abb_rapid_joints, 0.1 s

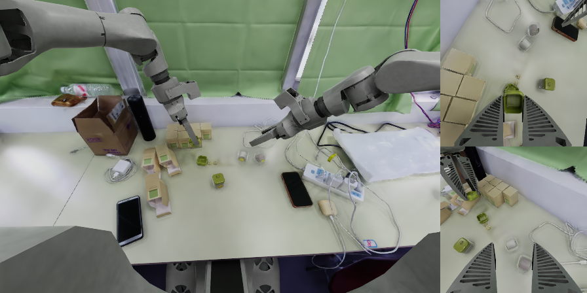R joints 35 -76 -123 -123 85 -37 5, 361 -130 146, 33 50 -80, 75 -65 -9, 76. L joints -25 39 109 -80 -57 54 -57, 372 120 125, -15 -33 -93, -88 -38 28, 39. Base. Head 0 48. Camera -114 25 619, 67 -1 -74, 0 -100 1
T_ROB_R: MoveAbsJ [35.4,-75.8,-123.1,-122.7,85.0,-36.5,4.5], vmax, fine, tool0;
T_ROB_R: g_MoveTo 76.5;
T_ROB_L: MoveAbsJ [-25.3,38.5,109.0,-79.6,-56.7,53.6,-56.9], vmax, fine, tool0;
T_ROB_L: g_MoveTo 38.6;
Set_base [0.0,0.0,0.0];
Set_head [0.0,47.8];

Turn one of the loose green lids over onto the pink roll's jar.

T_ROB_R: MoveAbsJ [34.4,-80.7,-124.0,-123.3,75.6,-29.8,13.7], vmax, fine, tool0;
T_ROB_R: g_MoveTo 78.4;
T_ROB_L: MoveAbsJ [-23.8,39.7,107.3,-75.6,-60.0,52.2,-60.7], vmax, fine, tool0;
T_ROB_L: g_MoveTo 33.5;
Set_base [-0.1,0.0,0.0];
Set_head [0.0,47.7];
